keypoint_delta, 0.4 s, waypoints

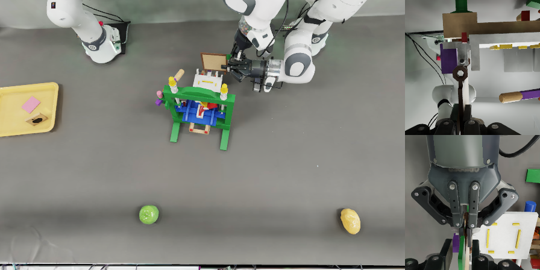R 85 822 600, -28 96 5, -17 0 -98, 22. L 57 883 605, -98 6 17, -17 0 -99, 5. Camera 1061, -4 95 32, 100 4 0

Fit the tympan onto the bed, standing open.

R489469503500499504499499495 L500500500502500506500500497
